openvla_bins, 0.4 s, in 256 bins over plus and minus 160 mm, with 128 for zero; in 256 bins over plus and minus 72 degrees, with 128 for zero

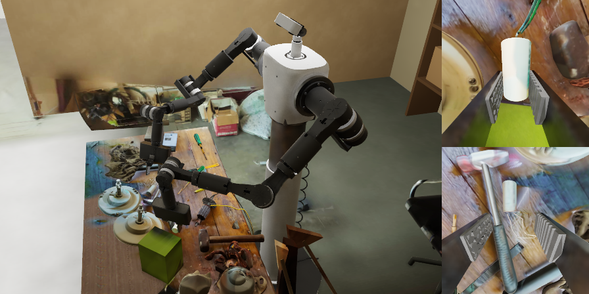R -315 124 1977, -12 95 27, -93 -21 31, 51. L -177 319 1676, 8 72 68, 93 19 -31, 26. Camera 1297, 0 -83 -56

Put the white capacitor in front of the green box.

126 133 129 128 128 128 158 129 171 140 130 139 138 0
